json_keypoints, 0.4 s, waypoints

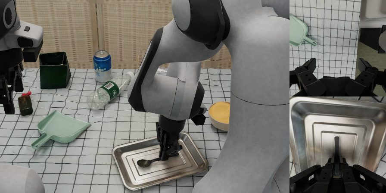R 400 -120 28, -7 16 -99, -93 -37 1, 8. L 325 254 297, -3 2 -100, -100 -1 3, 85. Camera -437 -37 873, 80 -2 -60, -3 -100 0
{"right": {"points": [408.8, -138.2, 146.6, 413.5, -114.3, 28.3, 387.5, -124.7, 28.5]}, "left": {"points": [328.2, 252.0, 416.9, 272.2, 254.1, 298.5, 377.1, 254.7, 295.4]}}

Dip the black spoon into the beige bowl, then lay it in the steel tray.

{"right": {"points": [409.5, -138.9, 147.0, 432.4, -106.4, 28.8, 369.6, -132.1, 29.0]}}
